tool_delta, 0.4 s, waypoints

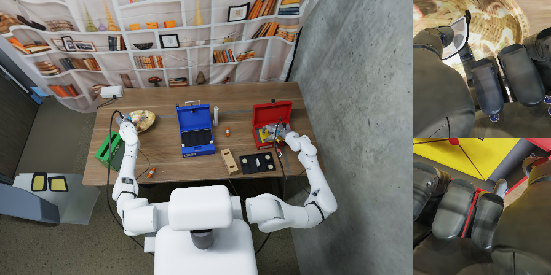R 341 1260 681, -17 99 1, -3 0 -100, 28, tips -55 -141 235, -53 -176 234, -27 -142 136, -6 -143 132, 16 -145 129. L -494 1286 793, 5 99 11, -79 -2 62, 2, tips -42 163 220, -42 173 222, -21 153 127, 0 156 123, 20 157 118. Camera 1345, -1 88 47, 100 1 0

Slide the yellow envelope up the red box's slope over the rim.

R500500500500500500502t500500500i500500500m500500500 L502501507500500500498t500500500i500500500
